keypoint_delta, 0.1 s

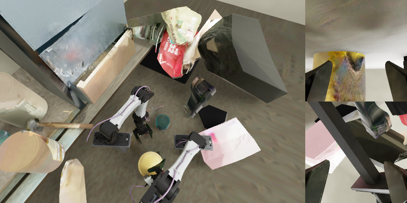R 81 976 67, 31 51 80, -58 -57 59, 86. L -65 1186 279, 23 89 -40, 88 -2 47, 83. Camera 1234, -1 89 46, 100 1 0

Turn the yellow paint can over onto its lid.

R508502474497473536444491500 L501507481495503505502505511
